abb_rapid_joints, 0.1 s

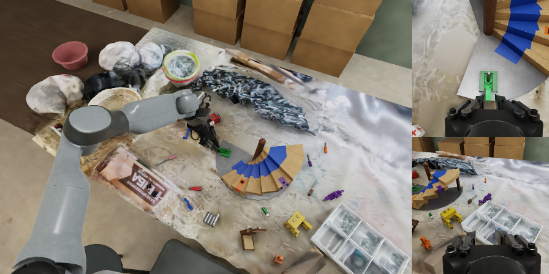R joints 41 -55 -66 122 55 -33 -51, 289 -462 230, 75 30 -59, 35 -94 -3, 38. L joints 152 59 -92 -54 -54 11 54, 619 139 24, 7 -49 -87, -99 -16 2, 21. Camera 135 -39 949, 47 23 -85, 44 -90 0
T_ROB_R: MoveAbsJ [40.9,-55.0,-66.3,122.4,55.3,-32.7,-51.1], vmax, fine, tool0;
T_ROB_R: g_MoveTo 38.2;
T_ROB_L: MoveAbsJ [152.2,59.1,-91.5,-54.2,-53.6,11.3,53.7], vmax, fine, tool0;
T_ROB_L: g_MoveTo 21.2;

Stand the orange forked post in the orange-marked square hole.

T_ROB_R: MoveAbsJ [38.9,-51.4,-69.9,119.3,54.6,-25.4,-54.2], vmax, fine, tool0;
T_ROB_R: g_MoveTo 38.4;
T_ROB_L: MoveAbsJ [149.5,56.4,-91.5,-56.6,-53.5,11.8,55.3], vmax, fine, tool0;
T_ROB_L: g_MoveTo 21.8;
